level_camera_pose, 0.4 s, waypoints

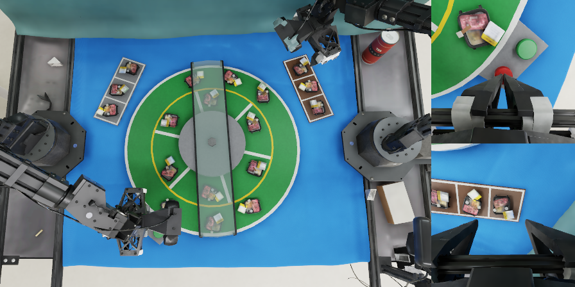R 255 688 426, 1 100 -2, -43 2 90, 67. L -192 740 -30, 1 100 -2, 0 -2 -100, 0. Camera 795, 0 97 23, 100 0 0
R564672356501600498457502590067 L452685242501600498500498400000

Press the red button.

R564672356501600498457503590067 L450687243499600499500499400000
